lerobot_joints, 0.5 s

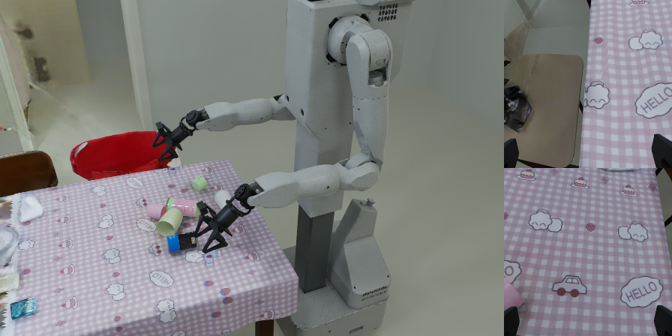R joints 5 -8 0 98 1 -40 0, 607 -288 235, 81 -9 -58, 0 -99 15, 89. L joints -5 9 1 -98 0 41 1, 606 295 234, 80 8 -60, -1 -99 -14, 89. Torso joints -95. Base. Head 0 42. Camera 903 1433 1320, -32 -76 -56, -92 38 0
{"right_j1.pos": 5.0, "right_j2.pos": -7.9, "right_j3.pos": -0.4, "right_j4.pos": 98.4, "right_j5.pos": 0.5, "right_j6.pos": -39.7, "right_j7.pos": -0.3, "right_grip.pos": 99, "left_j1.pos": -5.0, "left_j2.pos": 8.6, "left_j3.pos": 1.0, "left_j4.pos": -98.3, "left_j5.pos": 0.1, "left_j6.pos": 40.5, "left_j7.pos": 0.8, "left_grip.pos": 99, "t1.pos": -94.9, "forward.pos": 0.0, "left.pos": 0.0, "turn_left.pos": 0.0, "pan.pos": 0.0, "tilt.pos": 42.1}

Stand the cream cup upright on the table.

{"right_j1.pos": 5.0, "right_j2.pos": -7.9, "right_j3.pos": -0.4, "right_j4.pos": 98.4, "right_j5.pos": 0.5, "right_j6.pos": -39.7, "right_j7.pos": -0.3, "right_grip.pos": 99, "left_j1.pos": -5.0, "left_j2.pos": 8.6, "left_j3.pos": 1.0, "left_j4.pos": -98.3, "left_j5.pos": 0.1, "left_j6.pos": 40.5, "left_j7.pos": 0.8, "left_grip.pos": 99, "t1.pos": -94.9, "forward.pos": 25.5, "left.pos": -0.6, "turn_left.pos": 0.0, "pan.pos": 0.0, "tilt.pos": 42.1}
